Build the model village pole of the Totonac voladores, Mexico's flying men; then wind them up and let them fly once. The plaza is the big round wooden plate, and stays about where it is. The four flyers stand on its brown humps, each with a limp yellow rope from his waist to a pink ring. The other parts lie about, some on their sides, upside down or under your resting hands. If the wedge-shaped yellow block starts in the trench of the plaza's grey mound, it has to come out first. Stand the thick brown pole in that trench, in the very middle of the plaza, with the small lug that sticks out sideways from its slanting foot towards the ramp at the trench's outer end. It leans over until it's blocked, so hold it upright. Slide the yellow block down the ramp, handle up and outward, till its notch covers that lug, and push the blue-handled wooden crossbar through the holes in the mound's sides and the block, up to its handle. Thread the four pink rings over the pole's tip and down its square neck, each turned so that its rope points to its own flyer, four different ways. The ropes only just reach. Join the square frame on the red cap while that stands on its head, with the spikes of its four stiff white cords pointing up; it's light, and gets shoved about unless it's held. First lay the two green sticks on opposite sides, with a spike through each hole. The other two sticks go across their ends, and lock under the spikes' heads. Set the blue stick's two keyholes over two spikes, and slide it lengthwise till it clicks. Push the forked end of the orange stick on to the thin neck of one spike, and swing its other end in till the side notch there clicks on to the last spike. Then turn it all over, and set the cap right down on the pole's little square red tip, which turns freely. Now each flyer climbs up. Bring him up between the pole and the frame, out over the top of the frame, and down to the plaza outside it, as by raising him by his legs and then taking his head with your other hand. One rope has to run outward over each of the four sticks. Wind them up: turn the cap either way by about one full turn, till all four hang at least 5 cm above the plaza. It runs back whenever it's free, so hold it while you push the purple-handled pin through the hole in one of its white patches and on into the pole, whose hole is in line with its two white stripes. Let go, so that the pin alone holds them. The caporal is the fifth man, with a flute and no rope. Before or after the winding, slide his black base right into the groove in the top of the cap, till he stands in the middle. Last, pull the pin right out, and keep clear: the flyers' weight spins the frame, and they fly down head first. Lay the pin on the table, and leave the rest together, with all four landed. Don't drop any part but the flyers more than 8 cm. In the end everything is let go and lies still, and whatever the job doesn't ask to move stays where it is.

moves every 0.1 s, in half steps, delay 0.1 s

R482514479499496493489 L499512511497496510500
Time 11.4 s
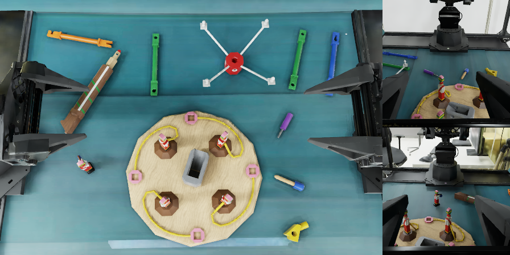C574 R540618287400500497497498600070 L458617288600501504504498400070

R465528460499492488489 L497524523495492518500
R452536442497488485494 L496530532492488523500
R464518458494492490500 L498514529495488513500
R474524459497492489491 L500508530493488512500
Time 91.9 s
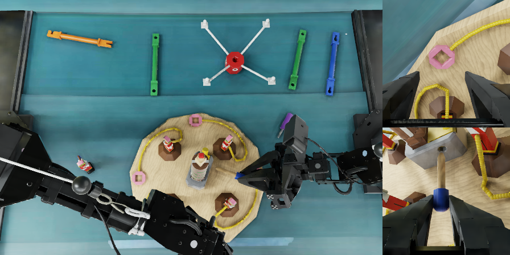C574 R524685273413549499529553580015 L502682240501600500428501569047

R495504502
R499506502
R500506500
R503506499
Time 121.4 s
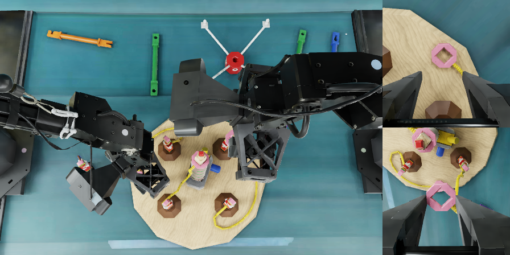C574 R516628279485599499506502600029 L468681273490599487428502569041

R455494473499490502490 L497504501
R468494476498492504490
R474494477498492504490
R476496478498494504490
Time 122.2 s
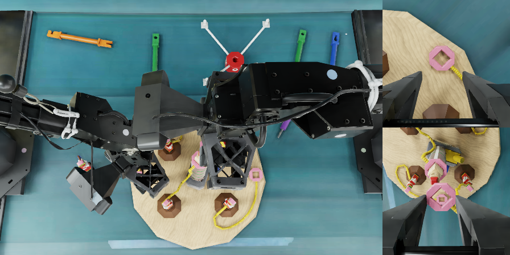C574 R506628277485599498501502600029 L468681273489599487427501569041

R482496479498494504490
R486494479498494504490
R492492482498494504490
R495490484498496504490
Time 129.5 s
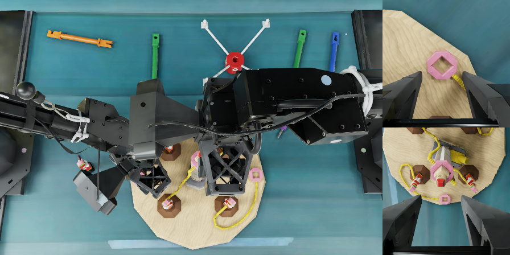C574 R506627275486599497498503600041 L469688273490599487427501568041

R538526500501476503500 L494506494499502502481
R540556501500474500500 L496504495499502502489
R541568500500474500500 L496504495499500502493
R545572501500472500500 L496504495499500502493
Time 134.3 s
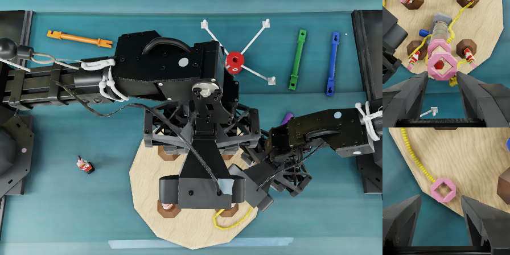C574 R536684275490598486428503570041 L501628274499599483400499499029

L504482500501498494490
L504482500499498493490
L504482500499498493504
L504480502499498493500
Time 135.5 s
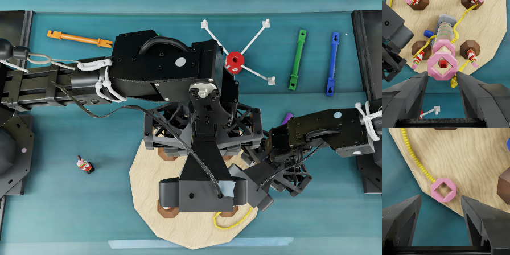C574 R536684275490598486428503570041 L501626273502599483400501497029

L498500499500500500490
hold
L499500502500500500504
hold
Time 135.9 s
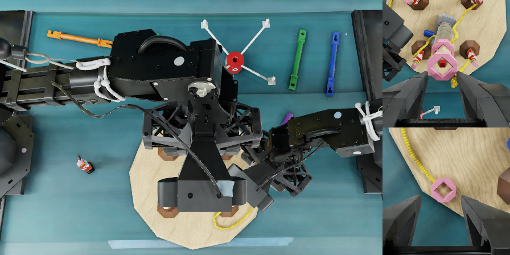C574 R536684275490598486428503570041 L501626273502599483400502497029

L500504500500500500490
hold
L500502500502500501504
hold
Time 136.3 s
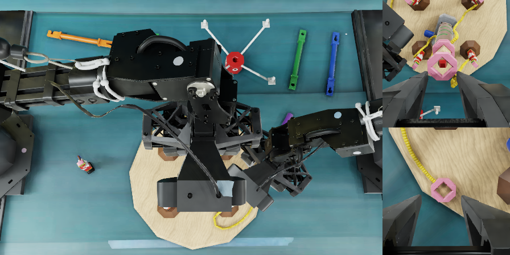C574 R536684275490598486428503570041 L501626273502599483400502497029

L500502500500500500490
hold
L502502501500500500504
hold
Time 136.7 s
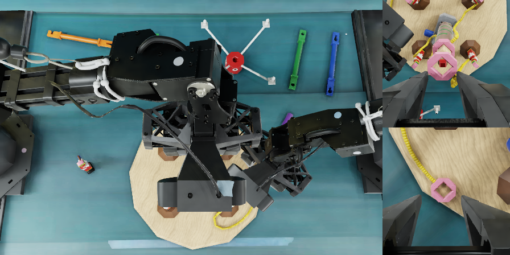C574 R536684275490598486428503570041 L501626273502599484400502497029

L500500500499500502490
L501500503502500501490
L502502508504500500504
L504502509
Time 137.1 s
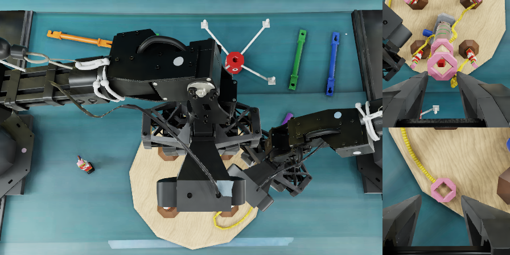C574 R536684275490598486428503570041 L501626274502599484400501497029

L503500506503500499490
L503500504
L504500502500500500504
L504500502
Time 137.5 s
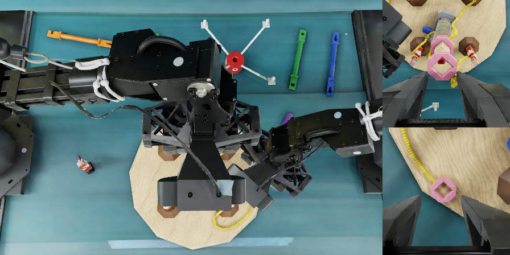C574 R536684275490598486428503570041 L501626274502599485400501497029

L504500500500500500490
L504510500
L502516501500500500504
L501520503
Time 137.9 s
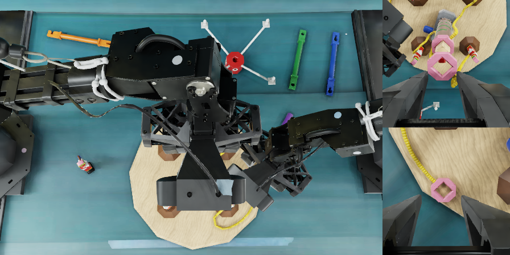C574 R536684275490598486428503570041 L501626274502599485400502497029

L500520500499500502490
L496518503
L497512501500500500504
L495510502
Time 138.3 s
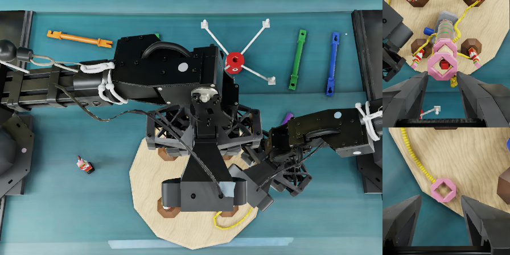C574 R536684275490598486428503570041 L502630274502599485400501497029

L495510502500500500490
L495508502
L495508502500500500504
L495510502
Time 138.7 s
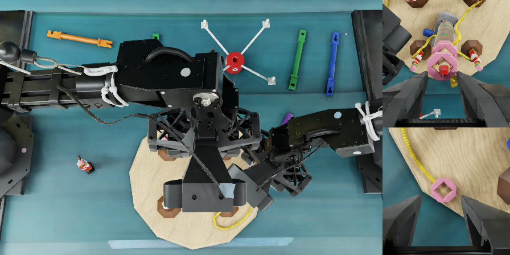C574 R536684275490598486428503570041 L502632274501599485400501497029

L495508502500500500490
L495510502
L495510502501500498504
L494508503
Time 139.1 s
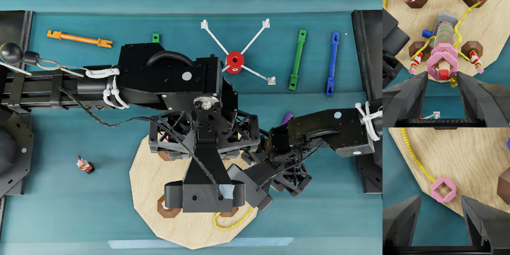C574 R536684275490598486428503570041 L502635274501599485400501497029

L495508502500500500490
L495508502
L495508502500500500504
L495512502
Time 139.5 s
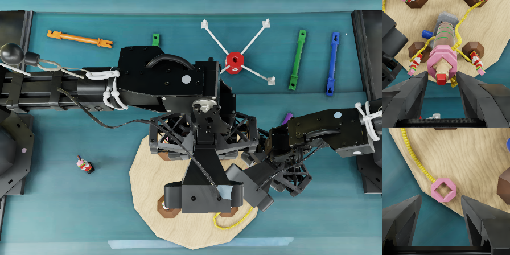C574 R536684275490598486428503570041 L502637274501599485400501498029

L496512500500500500490
L496508503
L495504502500500500504
L495500502
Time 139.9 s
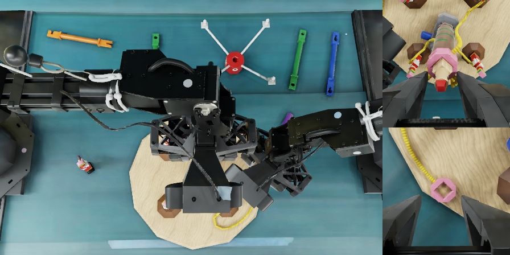C574 R536684275490598486428503570041 L502639274501599485400501498029

L495500502500500500490
L495498502
L495500502500498500504
L495498502
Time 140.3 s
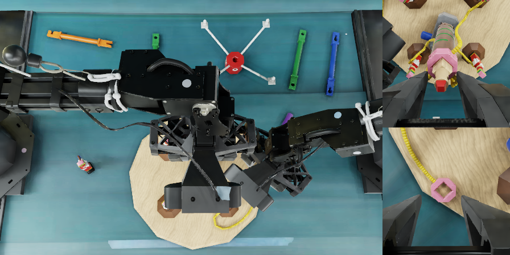C574 R536684275490598486428503570041 L502639274501599485400501498029

L499498502500500500490
hold
L499500502500498500504
R501512503 L502500501500498500514
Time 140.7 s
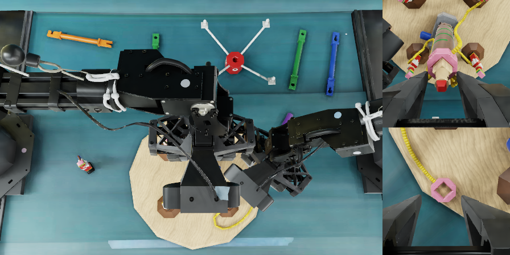C574 R536684275490598486428503570041 L501639274501599485400501498029

R500526504502500501500 L499498502500500500513
R502534505 L501498503500500500509
R501534503
R501526503 L501474503
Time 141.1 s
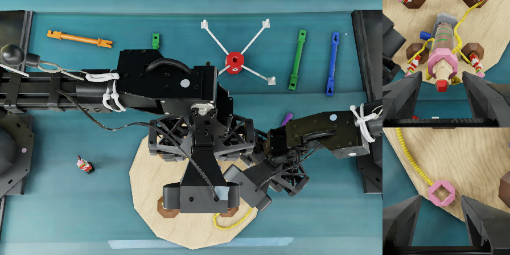C574 R535687276489599487428502570041 L501639274501599485400501498041

R503520499 L501450507
R503514499 L502428508
R503510499 L504424509
R502506501 L504440505
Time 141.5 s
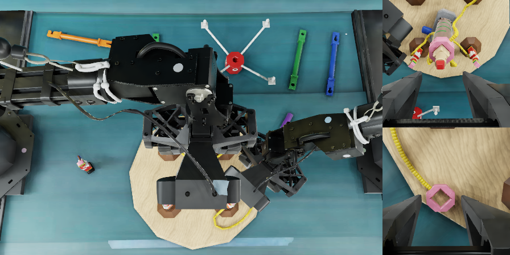C574 R535690276489599487428502570041 L501629275502599486400502498042

L501450512492494502500
R503504499 L500454516484490500500
R503504499500498500480 L495482529475482500500
R502502501500498500480 L493512535469478499500
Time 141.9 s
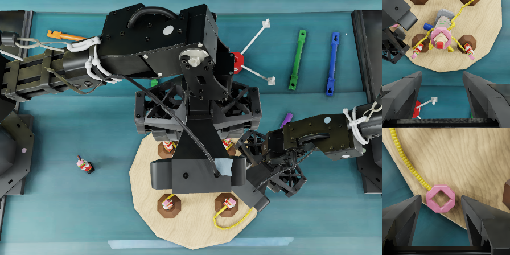C574 R535691276489599487428502570037 L500618277503598480400502494042

R502502501500500500489 L488524535466474495500
R502500501500500500493 L487522529466472491500
R503478499501500498493 L487520525467468489500
R501452498501500498493 L489522521469468490500
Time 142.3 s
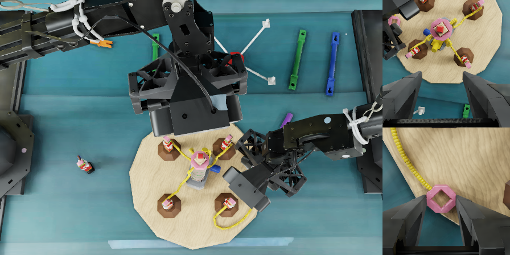C574 R536691276490599487428502569029 L498621284511592463403502477042

R503434477500494500490 L490520519473470492500
R501424455500488504490 L493520517476472494500
R504430446499486506490 L495516513479476493500
R501432439499484506490 L494514511481476494500
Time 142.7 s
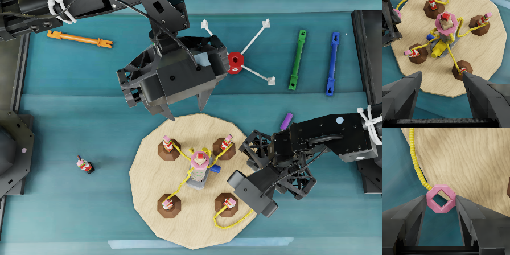C574 R538683272493599487425504567029 L496624288523585452408503460042

R499432436499482506490 L495516513481474494500
R498434437498484504490 L495514513482476495500
R481436439498482504490 L496516516483474493500
R463438439500482504490 L496518516483472493500
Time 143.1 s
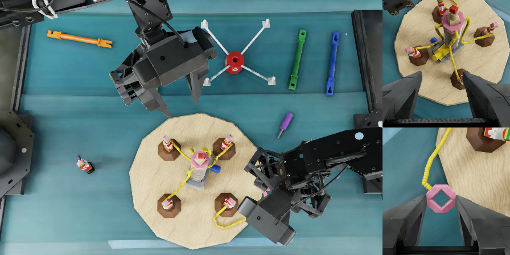C574 R539674262494599485419504559029 L495626291534579449415502447042

R457444445500482504490 L497516514483474493500
R449452447498482504490 L497516514482474495500
R440454451498482504490 L497518514482472495500
R439458453498482504490 L496518516484474496500
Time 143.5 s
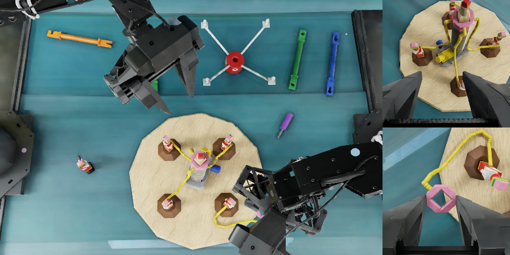C574 R532666254495599485413503550029 L494628294546572448425501434042

R437454452498482504490 L495518518485472494500
R436452450498480504490 L495520518485472494500
R442454452498480504490 L496520516485474494500
R445442470498480504490 L497520519486472497500
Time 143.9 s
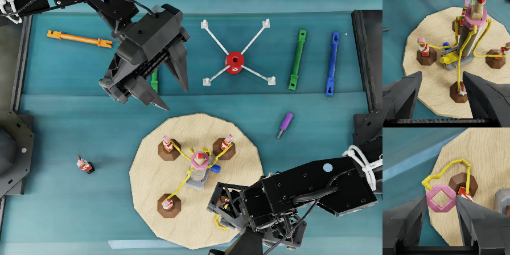C574 R521660247496599484409503541029 L492630297557566452437498423042

R448428488500476504490 L496522520486470497500
R454428498498478504490 L497520519487472495500
R464424519498482504490 L498520517487472495500
R473422538498484504490 L497522519487470495500
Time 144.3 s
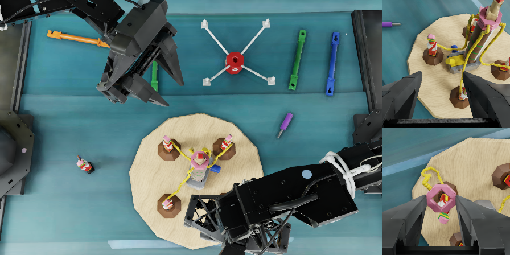C574 R514651245499599484404503527029 L491632300567561458450495413042

R477422542498484504490 L497522519488472498500
R478424545498484504490 L496526520488470498495
R481422544498482504490 L496528520488470498495
R483424543500482504490 L497528519488472498500
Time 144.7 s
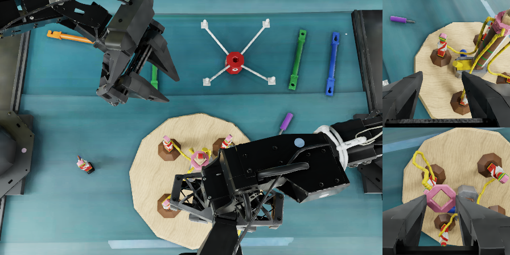C574 R510641253501599483401504517029 L490634303576556467465491407039

R482426545499484506490 L497532519487470500500
R481426551497482505490 L496536520486466501500
R485436544498484504490 L495536518487470502500
R484458550498490504490 L496540516489468503500
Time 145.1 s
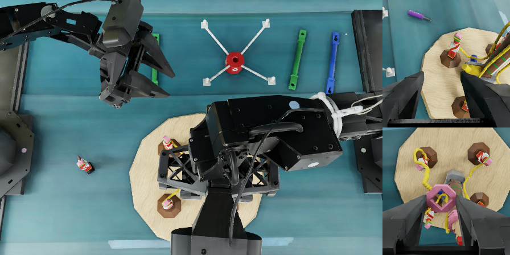C574 R506630262502599483400503505029 L489637307582553478483486402037

R485474553498490504490 L494542515489468503500
R488482539498494504490 L496538507491476504500
R490488535500496504490 L497536505491478504500
R491492529500496504490 L497536505491478504500
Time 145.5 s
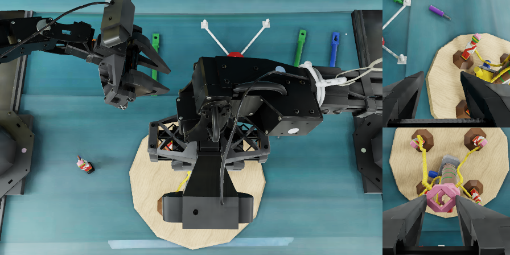C574 R504629270504598483400504501029 L488641311585552492502481402037

R490492527500496504490 L497536505493478505500
R492492523 L496534503493484505500
R496488516 L497534501494486506500
R499484506 L497532501494486506500
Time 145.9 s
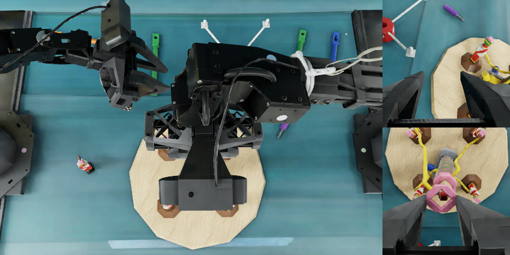C574 R502630275504598483400504499029 L487644314586552501515477404037

R500484500 L497532501494486506500
R500482500 L497532501494488506500
R499484497 L497532501495486509500
R499484497 L499530497496490507500
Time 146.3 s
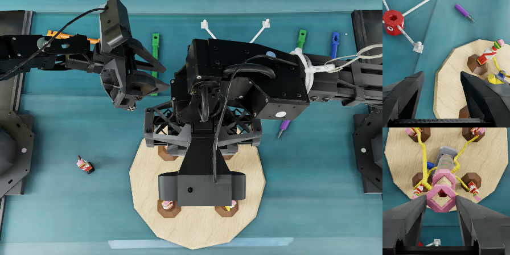C574 R502630275504598483400504499030 L486646315585553508525475406037

R500486500 L501526494499496506500
R500490500 L500524491499502506500
R501490498 L501522494499502506500
R501492498 L502522492499502506500
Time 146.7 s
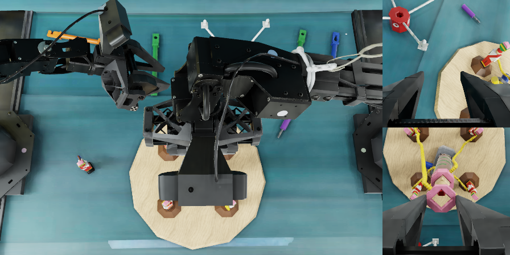C574 R502629275503599483400503499030 L486647316584553511529475408037

R503494499 L502522492499502506500
R503494499 L502520492
R503496499 L500514496
R503496499 L500510500
